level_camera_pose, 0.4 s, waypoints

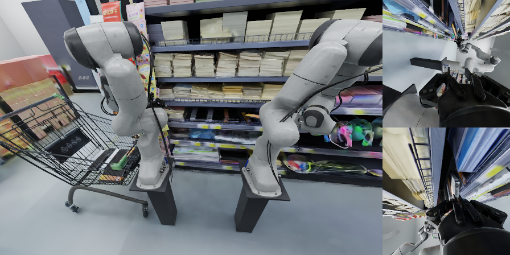R 523 560 850, -58 26 78, 15 97 -21, 10. L -171 432 784, 94 30 -16, 29 -95 -6, 50. Camera 689, -3 58 81, 100 6 0
R631640462442526578515597479010 L457608446594530484529405494050

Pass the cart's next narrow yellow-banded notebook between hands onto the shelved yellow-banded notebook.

R618649486480527594505596473000 L413602444572565475562424479050
